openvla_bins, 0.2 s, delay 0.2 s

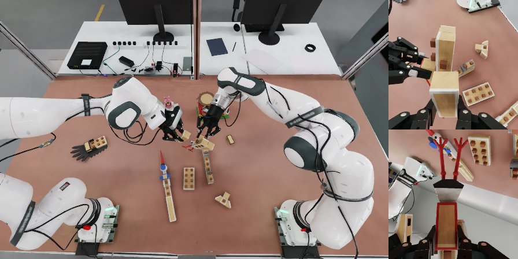R 36 40 840, -49 87 -9, 84 50 22, 32. L -57 32 783, 52 54 66, -35 84 -41, 32. Camera 1046, -1 -44 -90

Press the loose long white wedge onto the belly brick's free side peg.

128 128 128 128 128 128 1 130 130 130 128 128 128 1
